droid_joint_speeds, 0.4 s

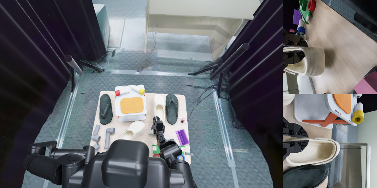R joints 24 -21 15 -131 -19 37 -18, 400 -159 98, 85 13 -51, 16 -99 3, 6. L joints -32 70 -96 -146 -129 -21 -42, 186 64 84, 49 -52 -71, 72 69 -1, 7. Camera 58 -46 1233, 44 1 -90, 5 -100 1

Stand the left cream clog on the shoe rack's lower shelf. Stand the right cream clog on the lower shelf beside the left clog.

[0.00, 0.00, 0.00, 0.00, 0.00, 0.00, 0.00, 1.00, 0.00, -0.01, 0.00, 0.01, 0.01, 0.01, 0.00, 1.00]
